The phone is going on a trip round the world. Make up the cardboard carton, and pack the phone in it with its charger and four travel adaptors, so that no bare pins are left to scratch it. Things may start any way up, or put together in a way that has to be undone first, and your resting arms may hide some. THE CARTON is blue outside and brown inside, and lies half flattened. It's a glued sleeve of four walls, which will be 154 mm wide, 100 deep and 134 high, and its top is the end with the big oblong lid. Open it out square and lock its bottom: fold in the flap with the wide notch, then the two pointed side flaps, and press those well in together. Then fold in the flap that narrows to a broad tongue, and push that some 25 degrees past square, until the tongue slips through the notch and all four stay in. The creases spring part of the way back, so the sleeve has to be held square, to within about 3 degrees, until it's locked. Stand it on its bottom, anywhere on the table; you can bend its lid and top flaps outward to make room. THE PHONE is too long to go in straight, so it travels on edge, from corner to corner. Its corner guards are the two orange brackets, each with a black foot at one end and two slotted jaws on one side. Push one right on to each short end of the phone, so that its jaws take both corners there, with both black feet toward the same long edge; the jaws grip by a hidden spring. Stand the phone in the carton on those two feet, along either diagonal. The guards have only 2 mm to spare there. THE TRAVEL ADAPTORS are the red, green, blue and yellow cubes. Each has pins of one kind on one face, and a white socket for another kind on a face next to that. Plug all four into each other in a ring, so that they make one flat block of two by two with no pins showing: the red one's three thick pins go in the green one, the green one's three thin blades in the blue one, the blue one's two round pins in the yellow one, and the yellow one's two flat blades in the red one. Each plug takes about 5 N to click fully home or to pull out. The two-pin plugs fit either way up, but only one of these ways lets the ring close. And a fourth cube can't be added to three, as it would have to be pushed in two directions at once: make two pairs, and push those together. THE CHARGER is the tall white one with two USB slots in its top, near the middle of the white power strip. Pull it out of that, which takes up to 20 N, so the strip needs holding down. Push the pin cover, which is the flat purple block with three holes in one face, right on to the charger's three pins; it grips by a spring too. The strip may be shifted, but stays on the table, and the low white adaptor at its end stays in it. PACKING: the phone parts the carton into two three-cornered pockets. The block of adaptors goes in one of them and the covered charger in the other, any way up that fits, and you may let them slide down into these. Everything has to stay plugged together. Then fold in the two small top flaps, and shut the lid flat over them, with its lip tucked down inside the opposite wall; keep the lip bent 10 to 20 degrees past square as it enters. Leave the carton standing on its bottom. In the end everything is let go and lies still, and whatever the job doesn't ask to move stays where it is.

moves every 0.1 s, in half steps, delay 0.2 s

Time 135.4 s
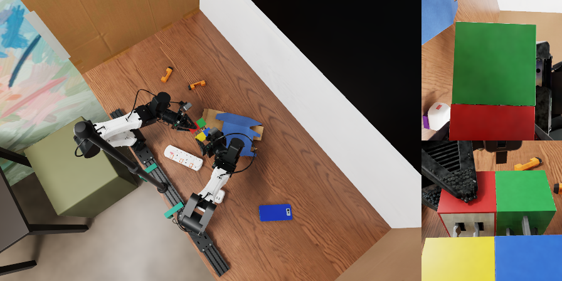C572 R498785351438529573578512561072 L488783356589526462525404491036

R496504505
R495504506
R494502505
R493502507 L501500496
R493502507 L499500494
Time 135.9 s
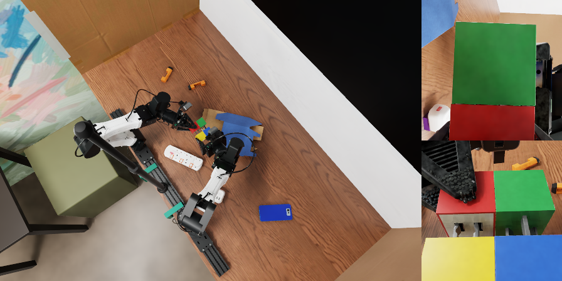C572 R498785352439529574579512560072 L488783357589527463525404491036

R493502507 L499500494
R492502504 L499500494
R492502504 L499500494
R492502504 L498500496
R492502504
R492502504
R493502503 L499500494
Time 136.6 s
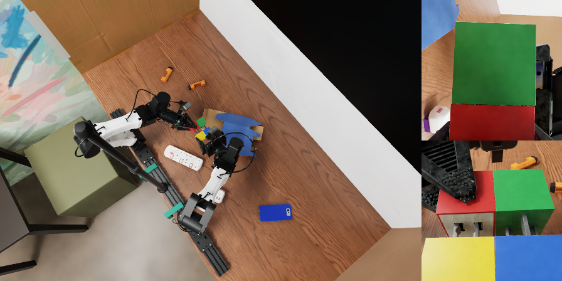C572 R498786352440530574579512560072 L488783357589527464525404491036

R493502503 L499500494
R493502500 L499500494
R493502500 L499500494
R493502500 L499500492
R493502500 L499500492
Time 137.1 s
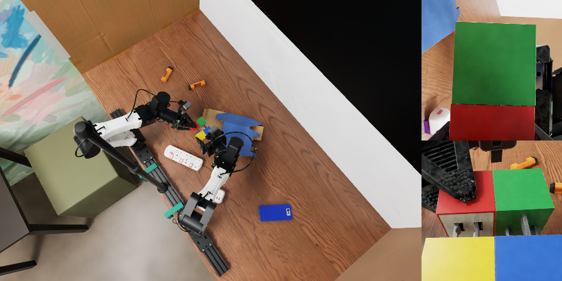C572 R498786353440529574579512560072 L488783358590527465525404491036

R493502500 L499500492
R493500500 L499500492
R493500500 L499500492
R493500500 L499500492
R503504490 L499500492
R510506483 L499500492
R511506481 L499500492
R516506477 L499502494
R525508476 L501502506
R528510476 L502504511500494503490
R526510477 L502504511502494501490
R526510482497506498490 L502504511503494502490
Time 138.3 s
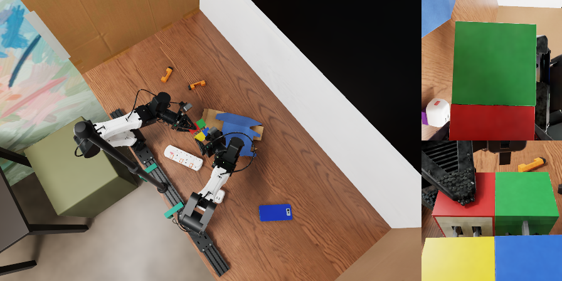C572 R497786351437528572577513563072 L488782355588526460524403491036

R525510483497506498490 L503504510502494501490
R520506490498506499490 L503504510
R515502496500506497490 L501502506
R514502498500506497490
R517502497500506497490
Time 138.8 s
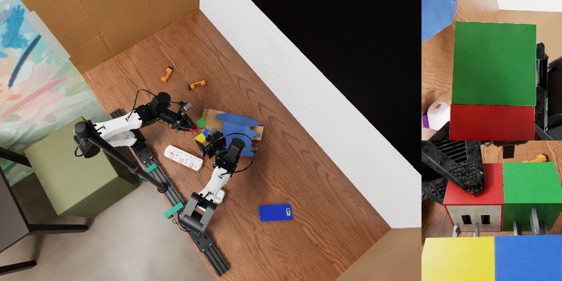C572 R497786350436529571576514563072 L488783356589526462525404491036

R517502497500506497490
R517504497498506499490
R517506497498508499490
R518506496498508499490
R516508495496508499490
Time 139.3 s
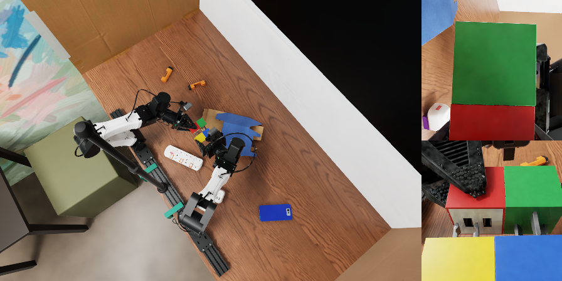C572 R497786350436529571576513564072 L488783356589526462525404491036

R515508493496506499490
R512508494497506500490
R510506493
R509506494
R505506494
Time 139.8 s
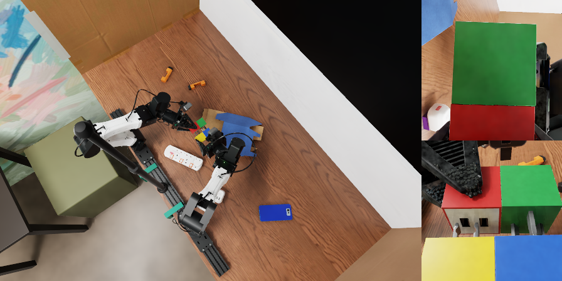C572 R498786351437529572577513562072 L489783356589526463525404491036

R499504494
R498500496
hold
R498494499
R498496499
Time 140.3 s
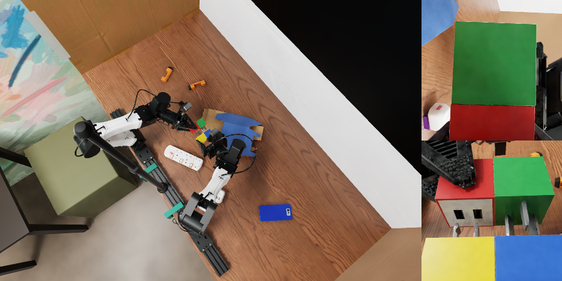C572 R498787350438530573578514561072 L488783356589527462525404491036

R498496499
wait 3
R498500503498498499490
R497500508
R497498510
R498496513
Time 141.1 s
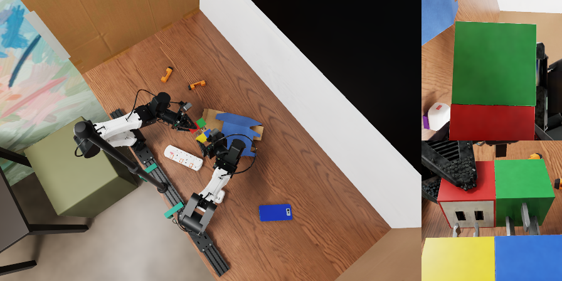C572 R498787350438530573578514561072 L488783356589526462525404491036

R498496513
R499496512
R499496512
R499496512
R499496512
R499496512
R497500508
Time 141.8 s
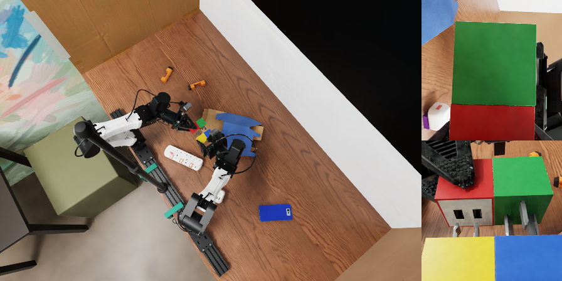C572 R499787350439530573578513561072 L488783356589526462525404491036

R496506505
R499508502
R499504502
hold
hold
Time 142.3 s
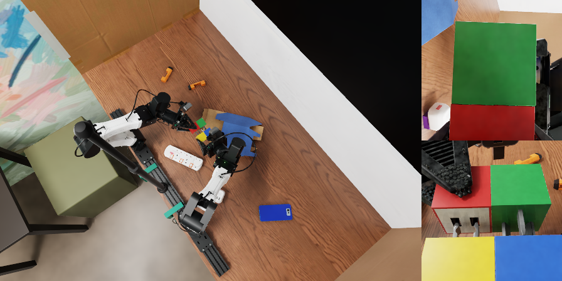C572 R498786351438530572578513561072 L488783356589526462525404491036

hold
L502500501
L503500502
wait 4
R499500502
R498500503
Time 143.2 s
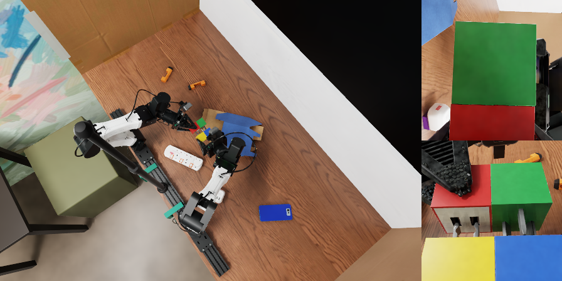C572 R498786351438530572578513561072 L488783356589526462525404491036

R499498504
R499498504
R498498506
R498500506
R498498506
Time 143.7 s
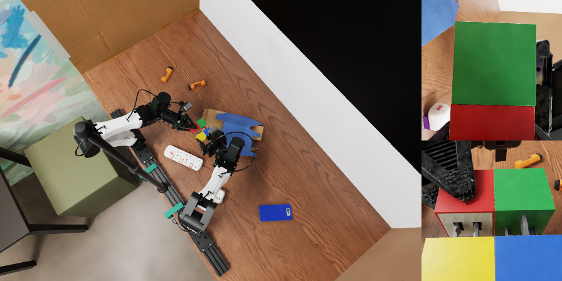C572 R498786352438530572578513561072 L489783356589527462525404491036

R498498506
R498496506
R499498504
R499496504
R500498503
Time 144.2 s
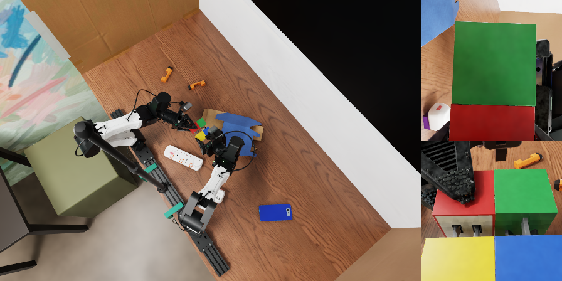C572 R497787352438531572578512561072 L489783356589527462525404491036

hold
hold
hold
hold
R496494502501500498490 L499498494500502500490
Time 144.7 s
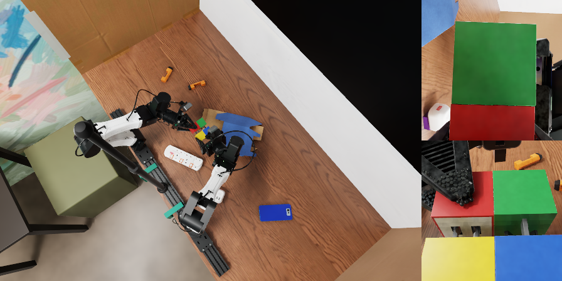C572 R497786353438531572578513561072 L489783357589527462525404491036

R494492505 L500498490499504502490
R490488507504500498490 L499500487499506502490
R489486509 L498498486499506502490
R486486509 L498500486497508500490
R484486508504498498490 L496502482496508502490
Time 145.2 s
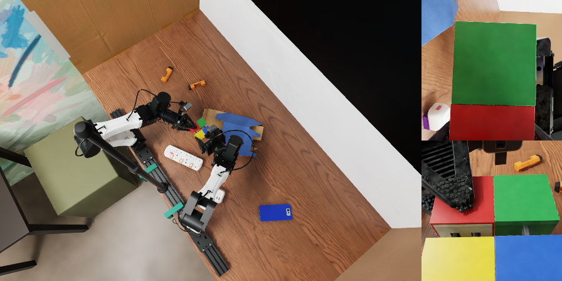C572 R497786354438530573578513561072 L489783357589526462525404491036

R480482510507498497490 L494504478496510502490
R477480511507496497490 L494504474494512501490
R477482508507496497490 L493506473493514503490
R476484505507494497490 L492508470493516503490
R479484505508488496490 L492508470493516503490
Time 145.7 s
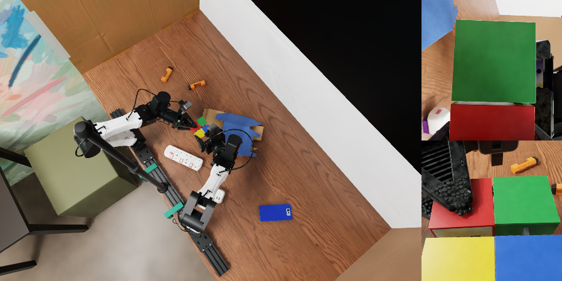C572 R497785355440530574579513559072 L489782358589527464525404491036

R483486503510484497490 L492508467493516503490
R482484504510484497490 L492508467493516503490
R482482501511484495490 L492506467493516503490
R478482499510490497490 L491506464492518501490
R476480500510494497490 L491504464492518501490
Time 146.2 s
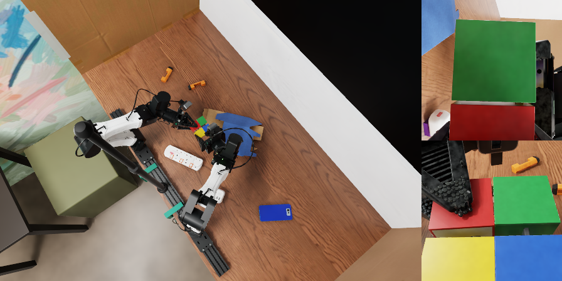C572 R497786356439530573579514560072 L489783358590527465525404490036

R476482500510494497490 L491506464492518501490
R475484497507494497490 L490508463490518503490
R479490495504494498490 L492508467492516504490
R485494494504496498490 L493508473493514503490
R489498492501498498490 L494506478494510501490
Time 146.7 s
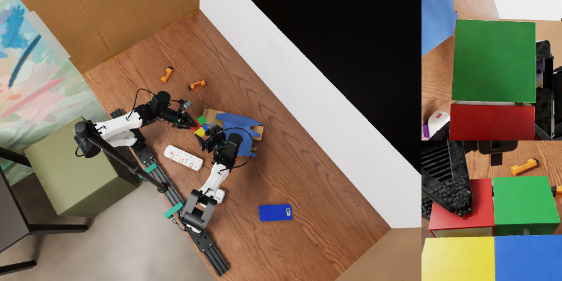C572 R497785356439530573579513561072 L489782359590527466525404490036

R491500491 L495506484496508502490
R493502493 L495506484496508502490
R491500491 L495506484496508502490
R491500491 L495506484496508502490
R491500491 L495506484496508502490
R493500493 L495506484496508502490
R491500491 L495506484496508502490
R493500493 L495506484496508502490
R493500493 L495504484496508502490
R495498494 L497502488497506500490
R495496496 L497500488498506499490
R497496498 L498500489
R498496499 L499500492
L500502493
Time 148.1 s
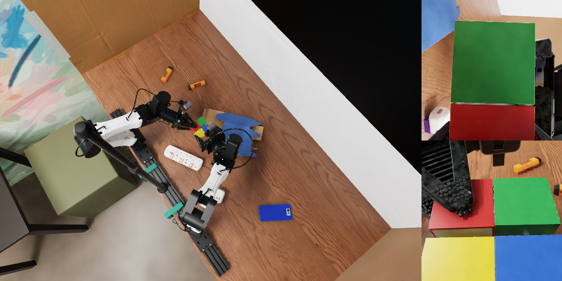C572 R496786355438530573578513561072 L489783358589527464526404491036

L499502494
L499502494
L498504496
L500504497
L498504499
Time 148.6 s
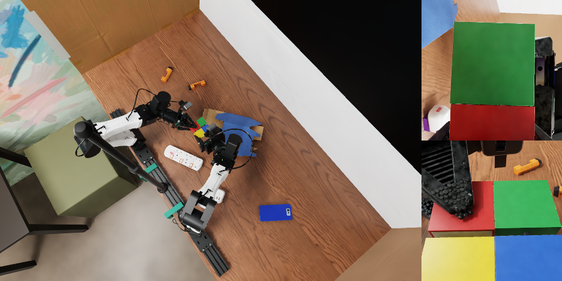C572 R496785355438530573578512562072 L489782357589527463525404490036

hold
L499502504
L500502503
L499502502
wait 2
R502500501497502500524
R502500501498502499524
R503500502498502499519
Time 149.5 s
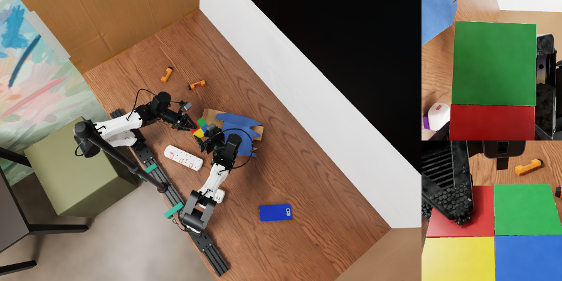C572 R495785355438530572578512562073 L489783356589527462525404490036

R504500501 L505490514504494498490
R504502501 L507490517507492497490
L508490516507492497490
R521492478 L507490515507494497490
R541482458 L506490512505494496490
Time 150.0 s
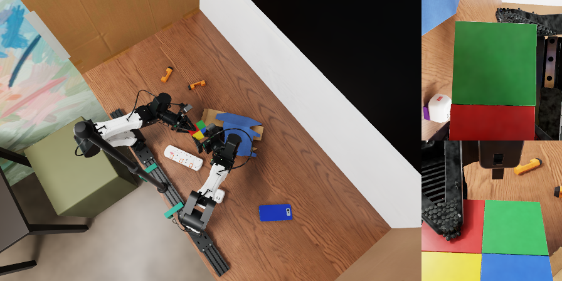C572 R495785355438530573578511562094 L488784354587527458526404493036

R537478463 L506488509505496496490
R545470466511498495500 L488498521511496505490
R547474462508496496500 L468508531518494513490
R567490482505502494500 L457512543528494513490
R576500508508504489500 L455508544536498509490
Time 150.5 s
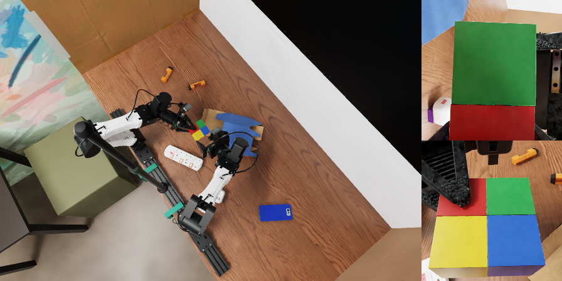C572 R500784349439533572579515559094 L487785356587530461530405494036

R580518526502506487500 L455508544539500508490
R556534518496504495500 L473500530533504502490
R560540519494506495488 L473504530532506503490
R569540521492510494488 L464512533530504510490
R587546526489514492494 L455522542529500514490
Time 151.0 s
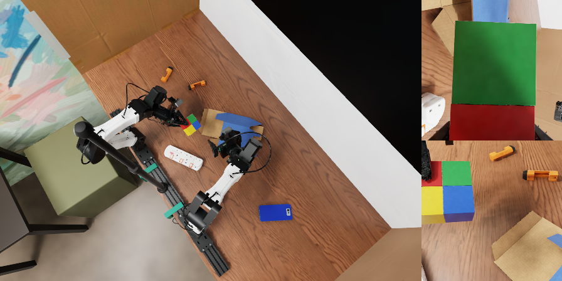C572 R514782350445537575582509556091 L477790364583548472546412484036

R564542517489510495500 L470514530527502507490
R566544518489510495491 L470512530526504509490
R572544523490512493491 L462516532524502515490
R589550527489514492500 L453522540526500519490
R593556525485516494500 L451526544528500520490
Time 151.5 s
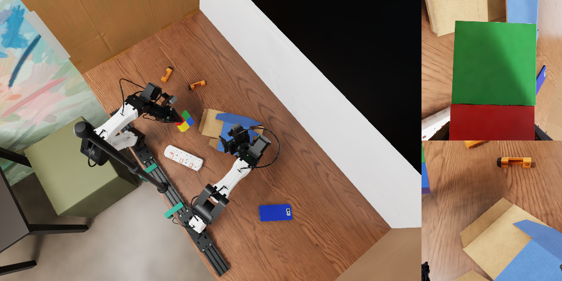C572 R527786355452543577586505551076 L469793370578560482556421475036

R593558525485516494500 L448526544529500521490
R591558524486516492500 L447526543528500523490
R592558523486516492500 L447526543528500523490
R592560523485516494500 L445528542525500523490
R594560524485516494500 L445530539524498525490
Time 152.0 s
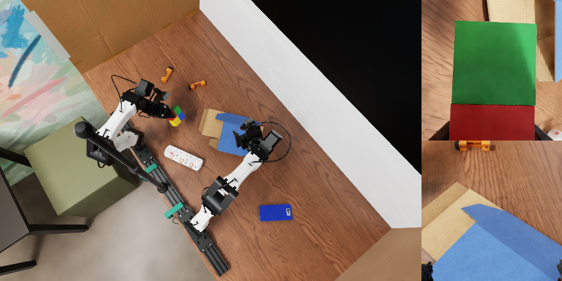C572 R543791362463550578590501543074 L458798379568574496568435466036

R568554512488512496500 L439534543524498528490
R540546502490508500500 L434536543525496530490
R521538495492504504500 L444534536520498527490
R515532496494504505500 L441540534519496529490
R512536494495502506500 L435546535519494529490
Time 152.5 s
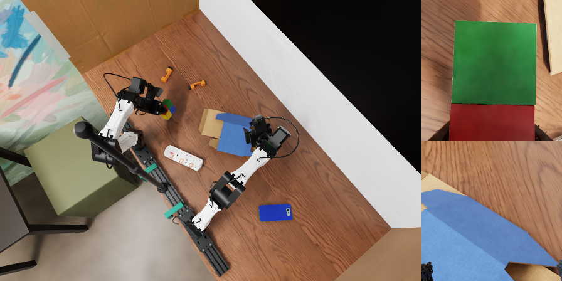C572 R555795366471556578593497537074 L447802389554583514579455459036

R512538494495502506500 L440548525513494527490
R509534494495502506500 L436552523513496529490
R505520496 L433552528515494531490
R501506498 L439550523512494528490
R498500499 L436552520510494530490
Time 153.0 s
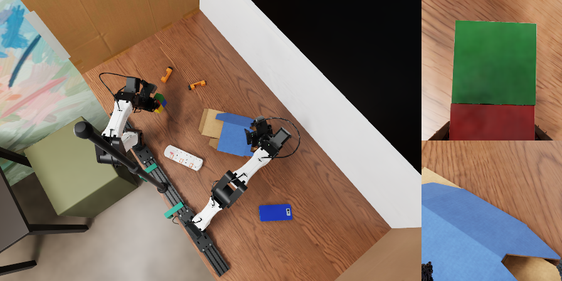C572 R557799365471557577593499535074 L436807399539586532587476458036

L432554525513494529490
L440552518510494527490
L460566498500496520490
L478576486493498513490
L487574481490498507490
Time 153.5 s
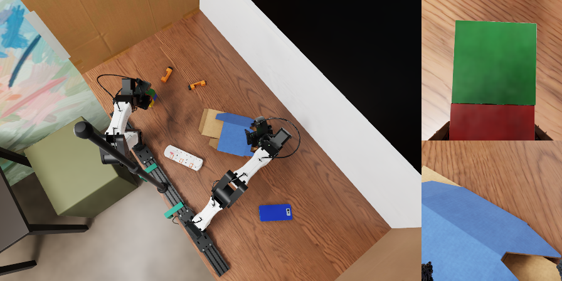C572 R557799365471558577594500535074 L425811408524585547592496460036

L491566479488498503490
L494548481490500503490
L494538481492500501490
L494530481492500501490
L494528481492500501490
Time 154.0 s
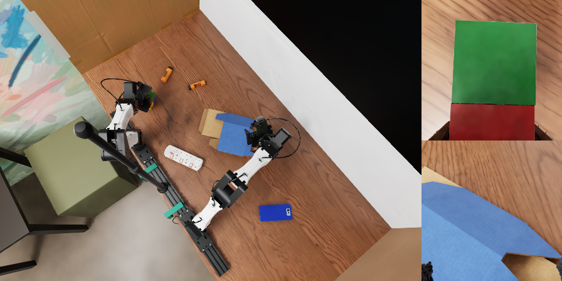C572 R557799365471557577593500536074 L423820408520586548592501461036

L496526482492498501490
L496526482492498501490
L496520485492498501526
L497512490494498501526
L498506496497498500521
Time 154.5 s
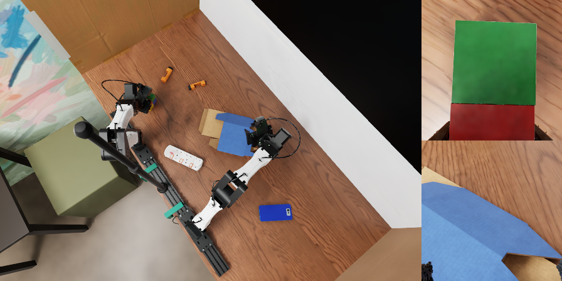C572 R557799365471557577593500536074 L423822407520587546592500460036

L498506496
L498506496
L498506496
L491478481
L485452469
L493424473509506501500
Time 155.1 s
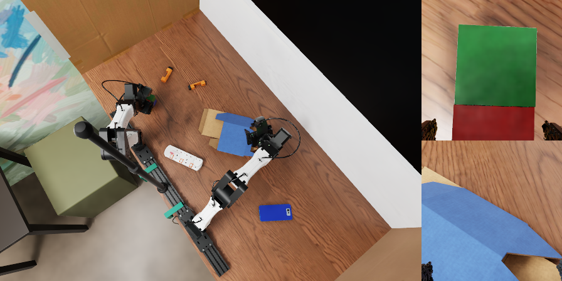C572 R557799365471557577593500536074 L423823406519588544592499461060

L504402491522514501500
L532414486529528501500
L555432478532540503500
L574454470534546505500
L577470462531546505500
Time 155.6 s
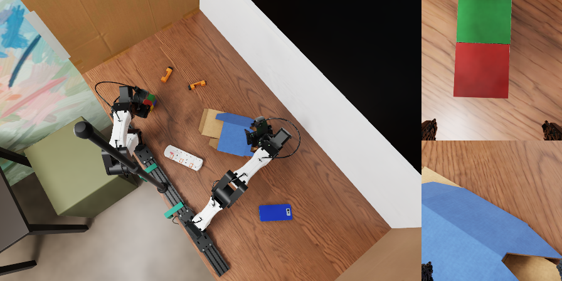C572 R557799365471557577593500536074 L422813397519587546590502457060

L548492468516526505500
L540506465513520507495
L547508460517522507495
L535504469514516505500
L529504474516510505495
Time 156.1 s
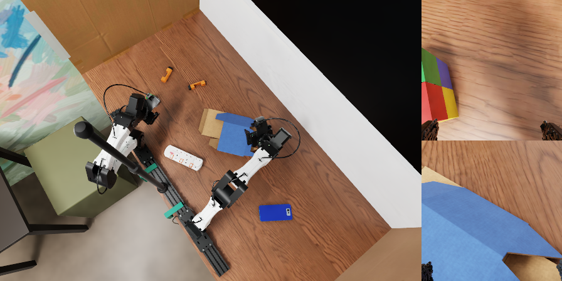C572 R557799365471557577593500536074 L437807390534577554572516432057

L537506470520514507495
L529502477518510503500
L529498484522506501495
L540498482526510502495
L531500485519510501500
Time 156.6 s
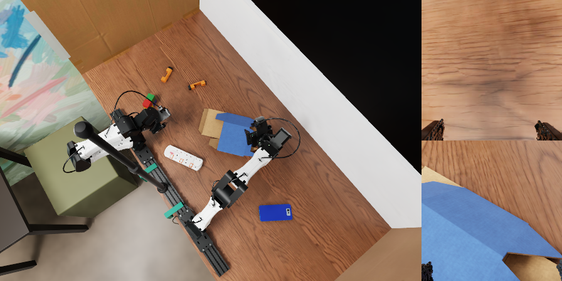C572 R557799365471557577593500536074 L448809381543574552554526420050

L529504487522508504495
L542502479526516502495
L534504480520514502500
L533506482524514505495
L545504476526520504495
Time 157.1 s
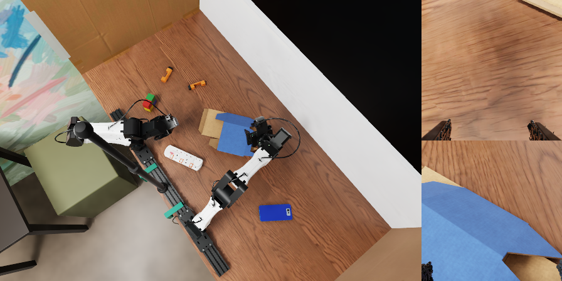C572 R557799365471557577593500536074 L459810374552567553539537415043

L534506480521516505500
L532508479524520508494
L547506470528528506494
L535506476524524508500
L533512475528526513500
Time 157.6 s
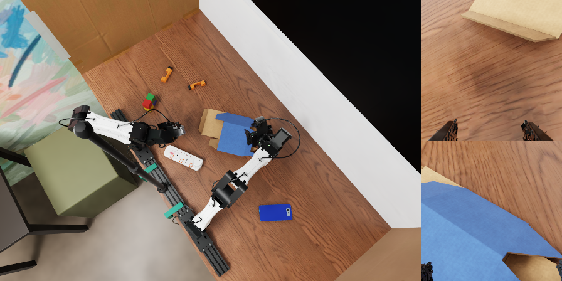C572 R557799365471557577593500536074 L468811368559561553527546416034

L546510467530532510500
L537504473524526508500
L533514472528528516500
L549508464530534510500
L540506469526528509500
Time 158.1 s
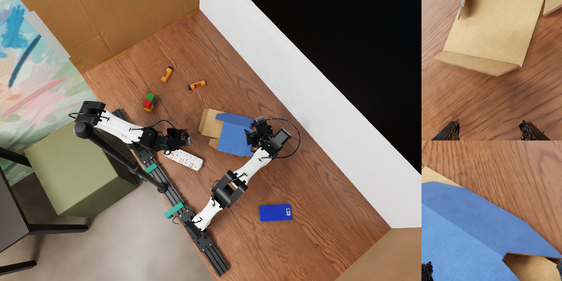C572 R557799365471557577593500536074 L478814362566556549510558419033

L536512467529530514500
L549504459529534508500
L540504465525530510500
L539504467525530510500
L547494462519530504500
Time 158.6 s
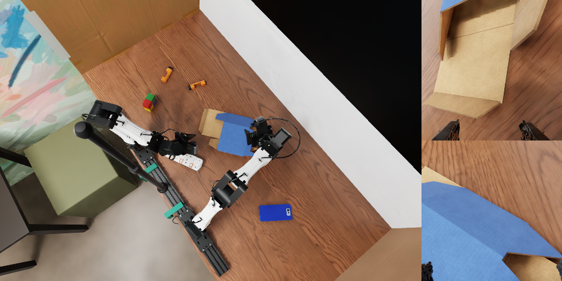C572 R557799365471557577593500536074 L487817356573552544494570428033

L549496459518530506500
L544494460516526505500
L541490463513524502500
L537490465510520500500
L532490469507518500500
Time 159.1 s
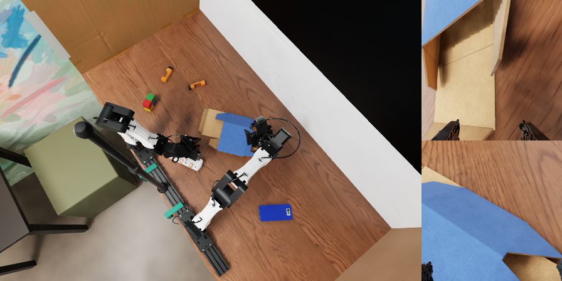C572 R557799365471557577593500536074 L493819352576551540480577439033

L531488471507516500500
L531488471506516499500
L534486470504516498500
L530488472504514498500
L525488476502512497500
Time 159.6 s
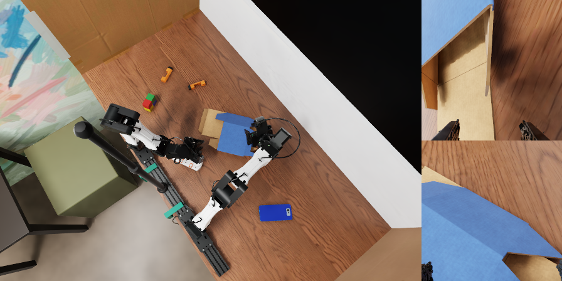C572 R557799365471557577593500536074 L496820350578551537475579444033

L520486480502508497500
L517486480500506497500
L517486483
L517486483
L512490487
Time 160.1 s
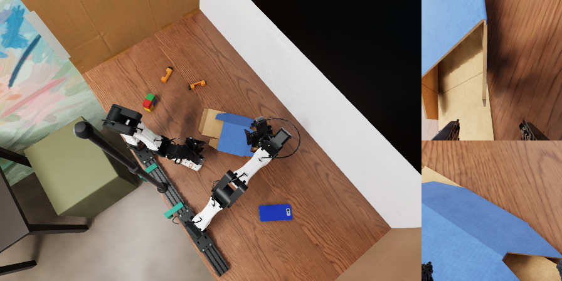C572 R557799365471557577593500536074 L498820348579550534472580447033

L504498491
L501500496
hold
hold
hold
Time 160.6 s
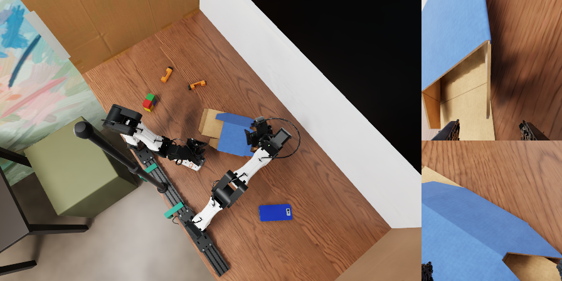C572 R557799365471557577593500536074 L500818346581550533472580447033

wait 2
L517508507
L535516516
L546524521
L546526526
L545528523
